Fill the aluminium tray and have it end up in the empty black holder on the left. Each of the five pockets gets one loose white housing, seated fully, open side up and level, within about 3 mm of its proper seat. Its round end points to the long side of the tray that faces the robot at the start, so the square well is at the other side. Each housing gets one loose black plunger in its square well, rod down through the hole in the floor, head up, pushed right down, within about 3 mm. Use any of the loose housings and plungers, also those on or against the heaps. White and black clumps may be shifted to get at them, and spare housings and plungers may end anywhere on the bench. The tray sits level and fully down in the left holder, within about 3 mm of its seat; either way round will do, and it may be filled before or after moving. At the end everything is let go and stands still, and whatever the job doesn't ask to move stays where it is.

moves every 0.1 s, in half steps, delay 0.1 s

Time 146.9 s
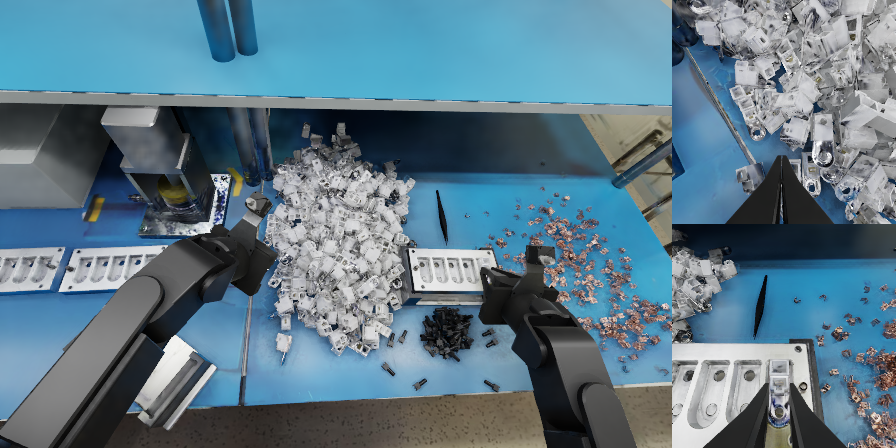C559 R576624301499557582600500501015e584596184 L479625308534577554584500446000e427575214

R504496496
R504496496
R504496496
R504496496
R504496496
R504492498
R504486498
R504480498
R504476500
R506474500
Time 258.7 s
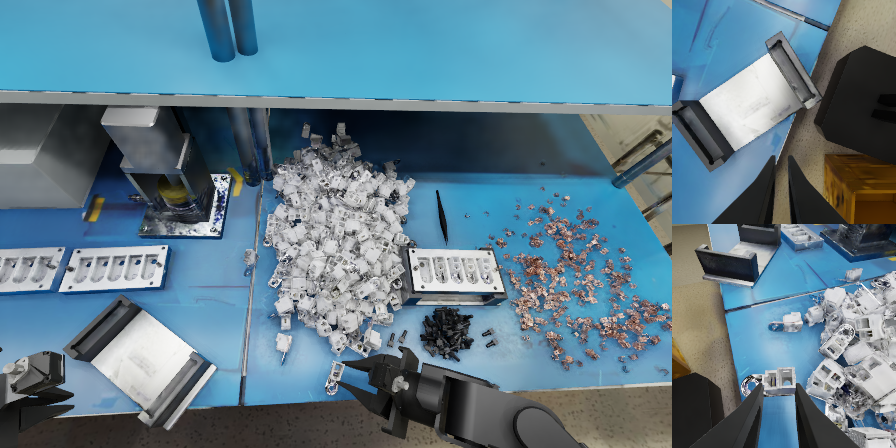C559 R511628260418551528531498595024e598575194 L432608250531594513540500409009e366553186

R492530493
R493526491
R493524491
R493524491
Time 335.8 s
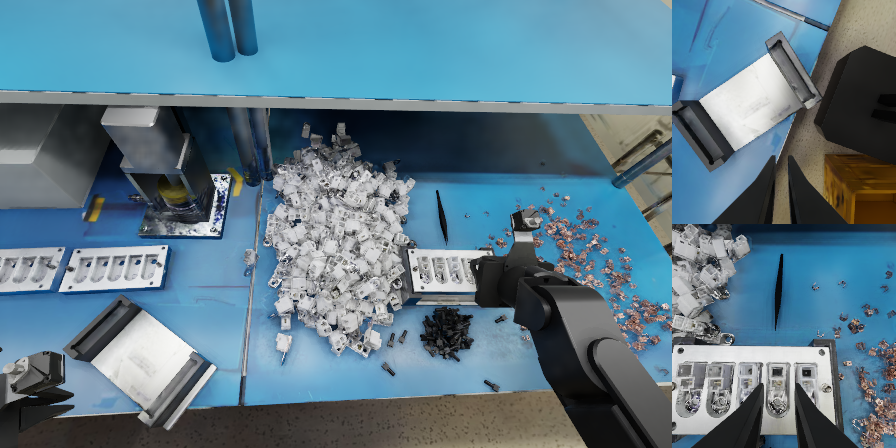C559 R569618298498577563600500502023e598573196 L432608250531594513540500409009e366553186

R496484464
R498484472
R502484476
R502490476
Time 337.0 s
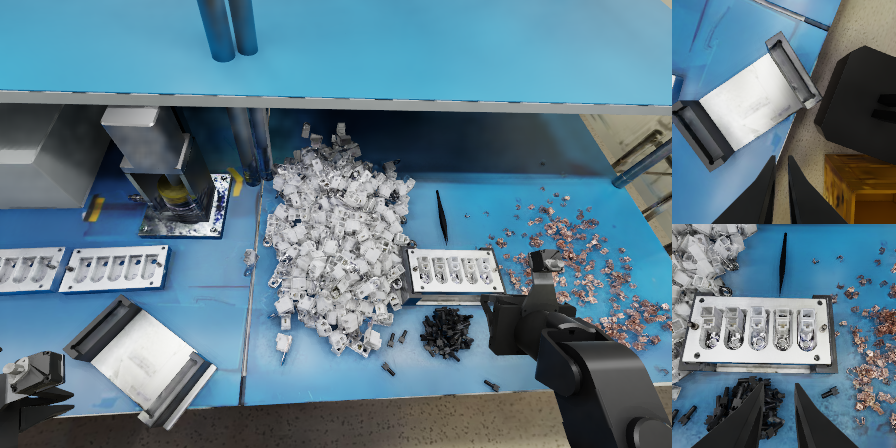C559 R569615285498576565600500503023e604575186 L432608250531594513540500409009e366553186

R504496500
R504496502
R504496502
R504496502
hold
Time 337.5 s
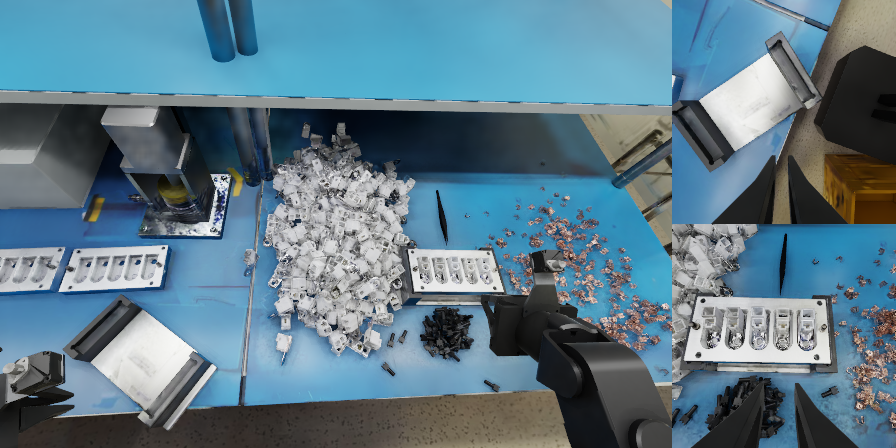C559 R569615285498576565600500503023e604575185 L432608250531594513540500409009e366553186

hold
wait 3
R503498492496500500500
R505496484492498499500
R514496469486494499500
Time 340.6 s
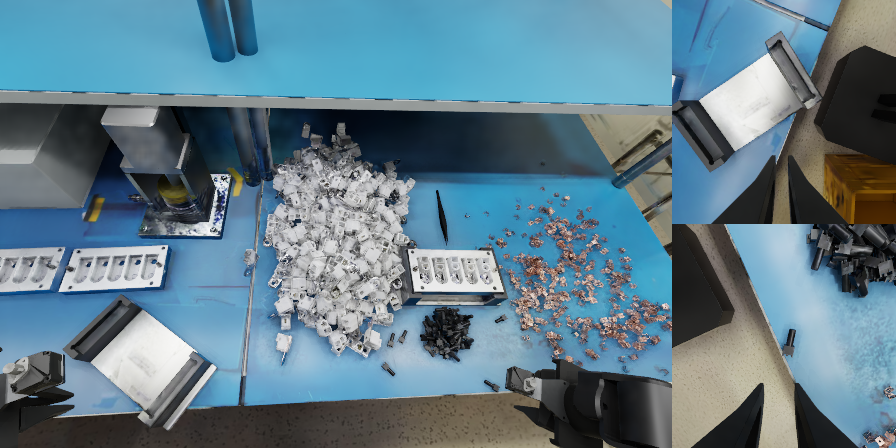C559 R583633251483598512517490598023e616557183 L432608250531594513540500409009e366553186

R499498508515410491500
R478496505515402491500
R470492496515394489500
R495494490515396485500
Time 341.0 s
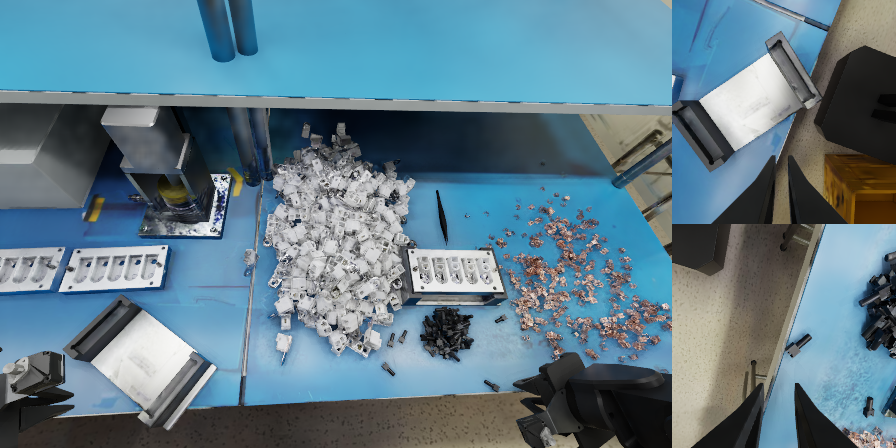C559 R581633254480597513457479588023e615551188 L432608250531594513540500409009e366553186

R507500480513402483500
R507504480513402483500
R503504484513402487500
R507502490515404487500
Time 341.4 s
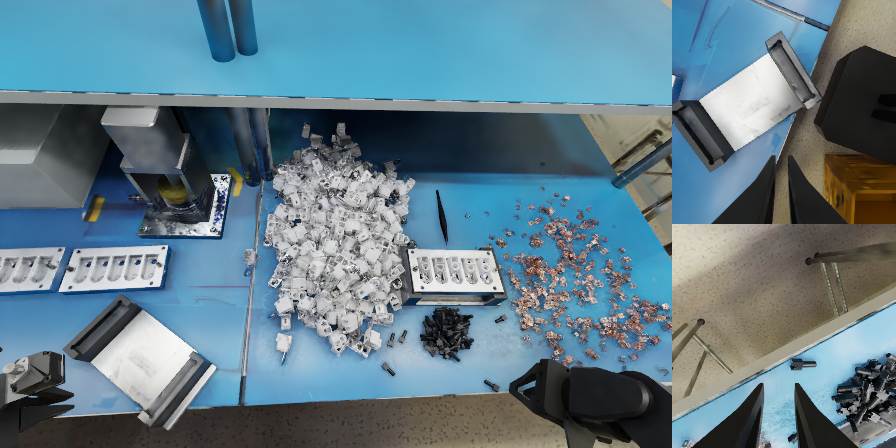C559 R579632253480597512404478519023e616541191 L432608250531594513540500409009e366553186

R516502493515406485500
R524502498515410485500e504492496
R534504504517412483500e500496500
R534502506519414485500
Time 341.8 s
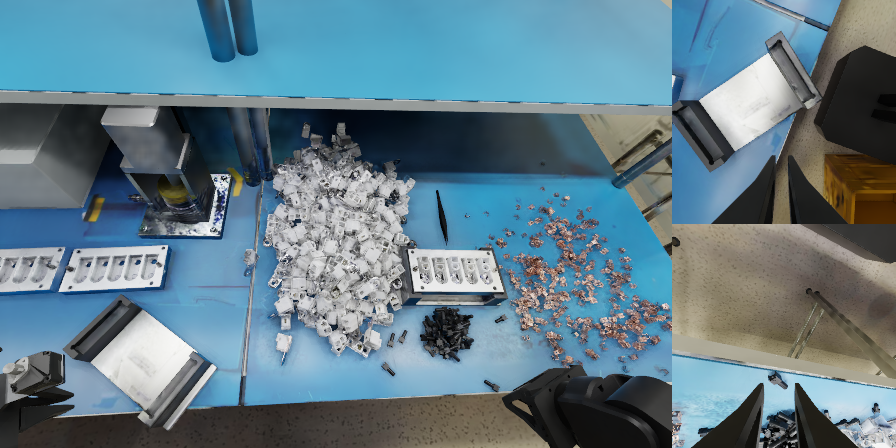C559 R577632251480597510419489443023e616538191 L432608250531594513540500409009e366553186

R529502510515430487500
R525498514511446489500
R517504513507472492500
R503510514
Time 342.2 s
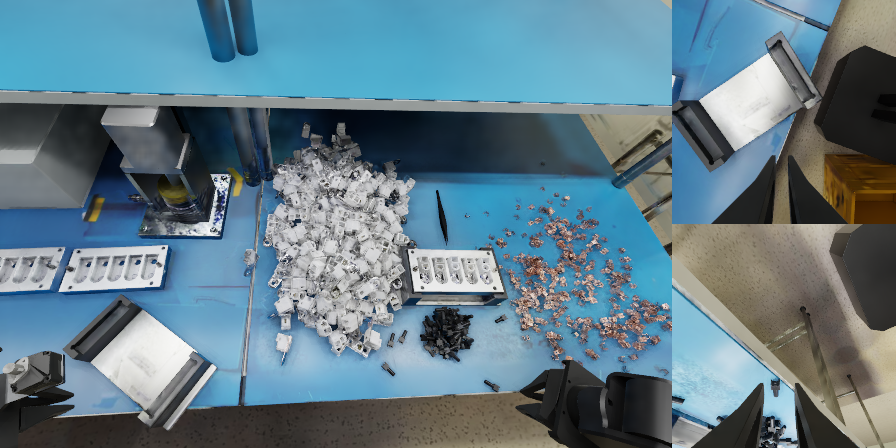C559 R582632250481598511449500414023e616537192 L432608250531594513540500409009e366553186

R495514512
R495518512
R497520510
R500516506
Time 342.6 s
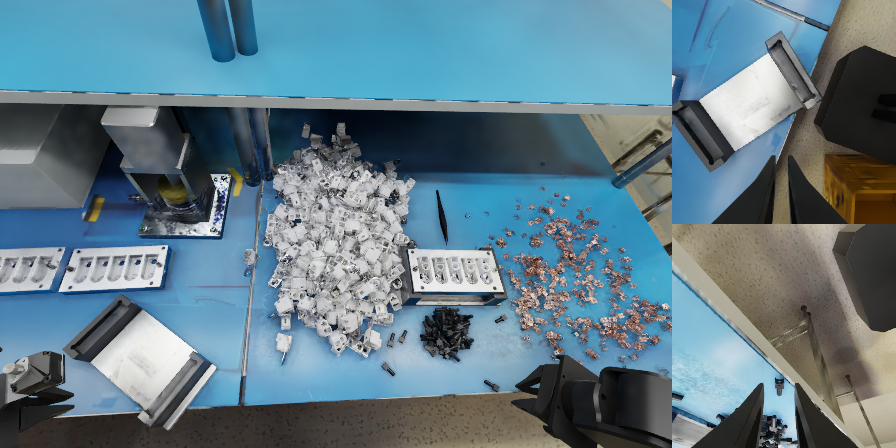C559 R580633252481597512449500414023e615538193 L432608250531594513540500409009e366553186

R502518500
R504518500
R502518500
R502514502
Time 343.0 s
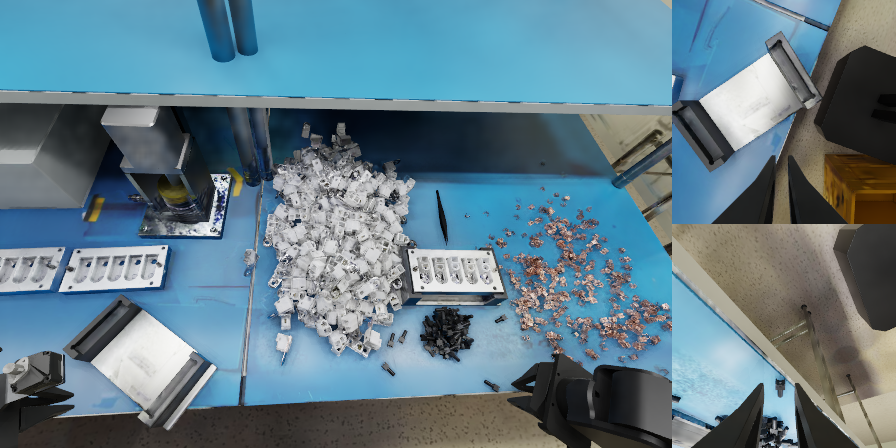C559 R579634253480597511449500414023e614538194 L432608250531594513540500409009e366553186

R504512500
R506512500
R506512500
R504508500
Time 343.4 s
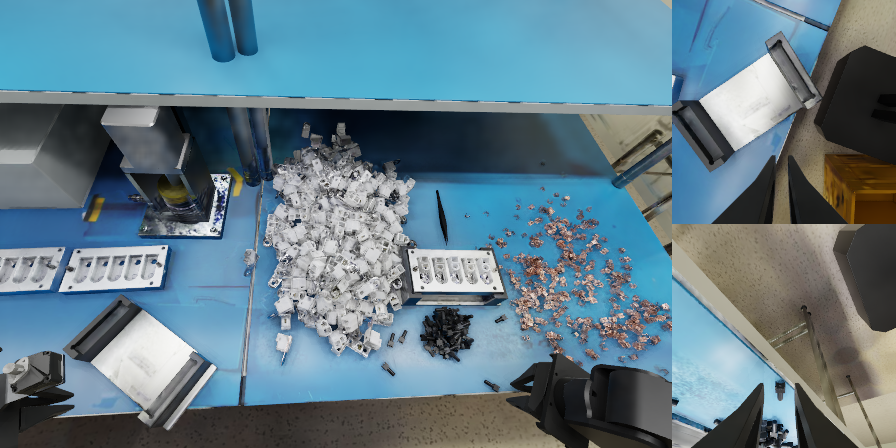C559 R580635253481598511449500414023e614539194 L432608250531594513540500409009e366553186

R500504502
hold
hold
hold
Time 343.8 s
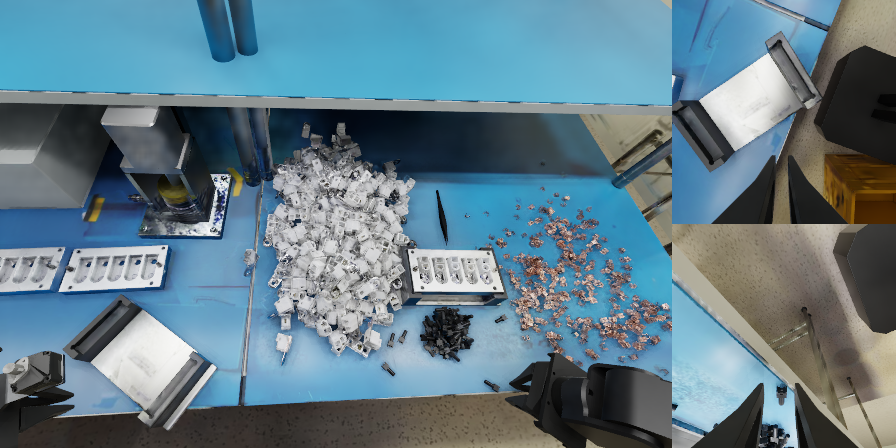C559 R580636253482598511449500414023e613539195 L432608250531594513540500409009e366553186

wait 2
R498502502
R494504504
R492508503
R490508501500502500500
R492510499
R488508499
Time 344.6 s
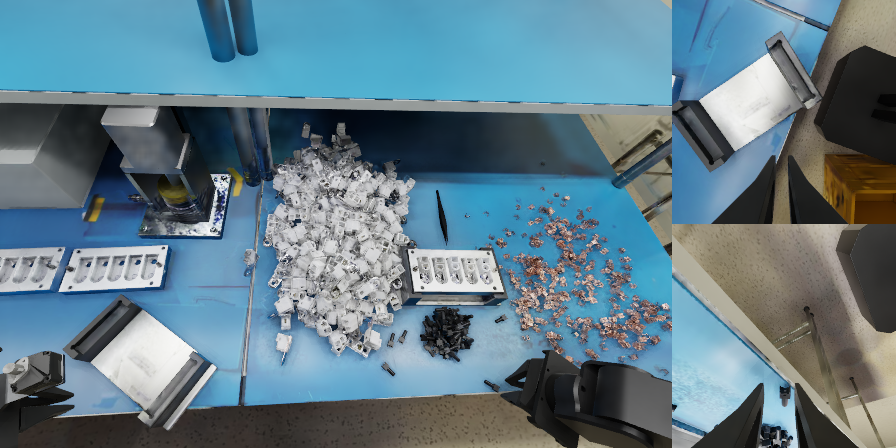C559 R579637254482598512448501415023e612540196 L432608250531594513540500409009e366553186

R486508501e489496515
R490506501e491494515
R494498504
R494498504
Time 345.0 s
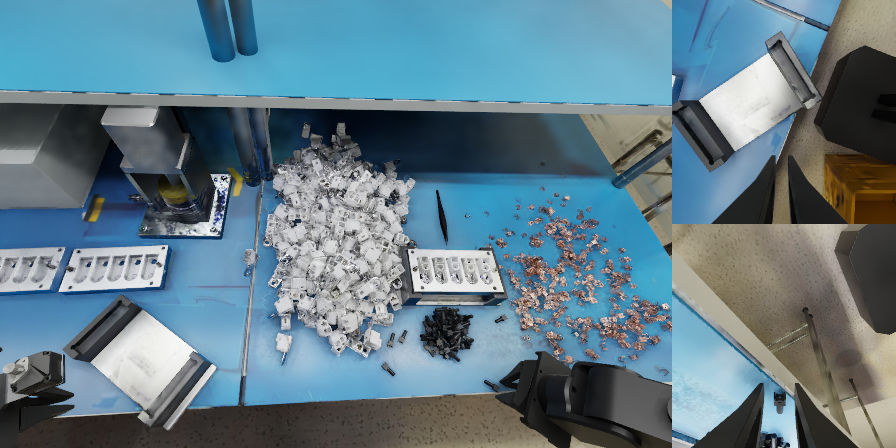C559 R577638254483598511448500414022e611540198 L432608250531594513540500409009e366553186

R494498504
R494498504
R494498504
R494498504
R494498504
R494498504
R494498504
R496498502
R496496500
R498492500
R496490500
R492490503
R490490505
R490494505
R490498505
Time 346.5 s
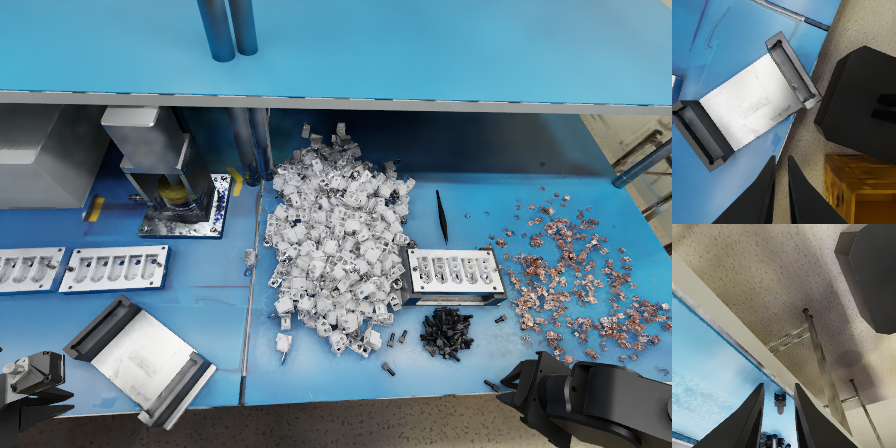C559 R578638254483598511448500415022e611539198 L432608250531594513540500409009e366553186

R490500503e493492512
R490504503e491492513
R490504501
R492504503
R490504503
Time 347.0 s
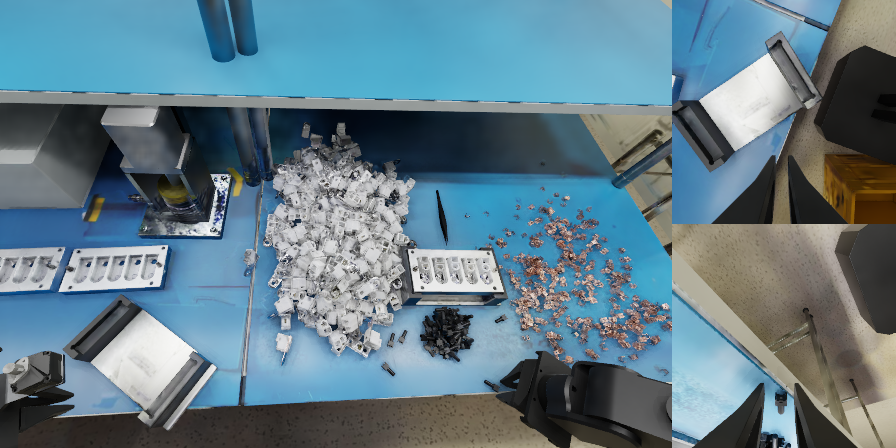C559 R578638254483598511448500415022e610538199 L432608250531594513540500409009e366553186

R490504503
R490504501
R490502501
R490504501
R490504501
R490504501
R490504501
R490502501
R492500499
R492498499
R492494501
R490498501
R490502499
R490502499
R490500501
R490500501
R490500501e493494510
R490500501e493494510
R490502499
R490500499
R490500499
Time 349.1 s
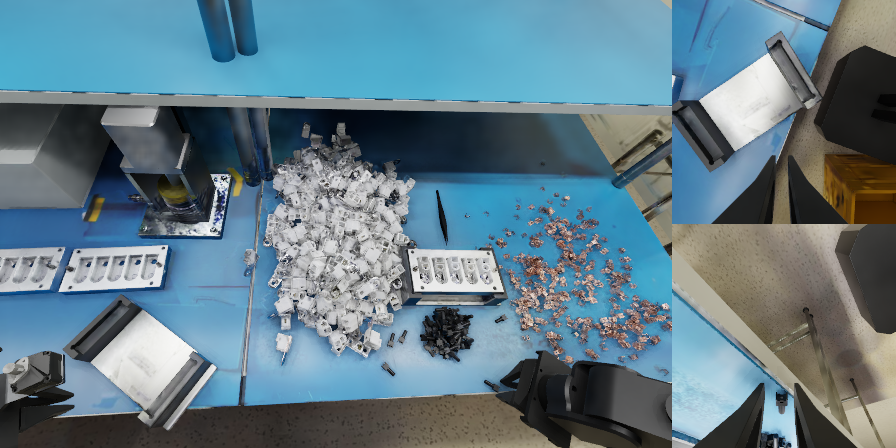C559 R578638254483598511448501415022e610537200 L432608250531594513540500409009e366553186

R490500499
R490500499
R490500499
R492498497
R492492497
R492488499
R492488499
R492486499
R490490499
R490494499
R490496497
R492500497
R490500497e495492508
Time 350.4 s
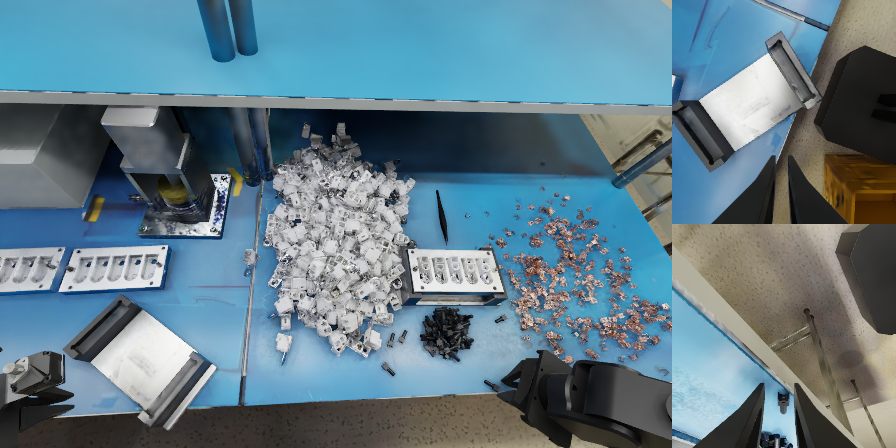C559 R578638254483598511447501415022e610537200 L432608250531594513540500409009e366553186

R492498497e495490508
R492498495
R492498497
R492500497
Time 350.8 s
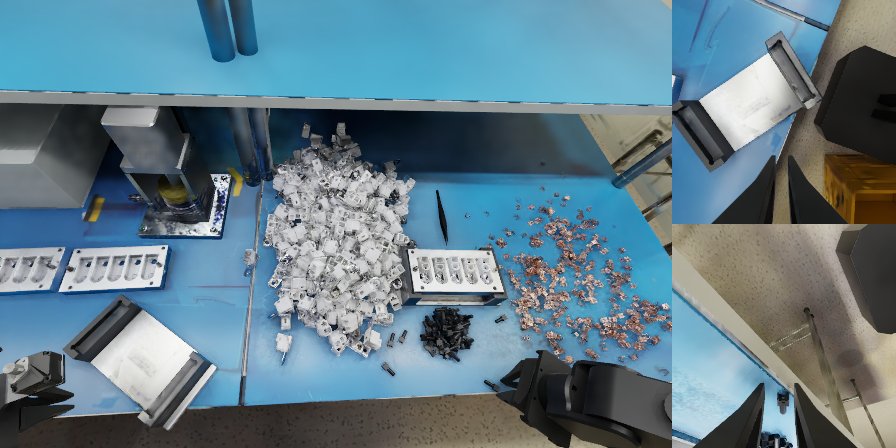C559 R578638254483598511447501415022e609536201 L432608250531594513540500409009e366553186

R492498497
R492498497
R492498497
R492498497
R492498497
R492498497
R492500497
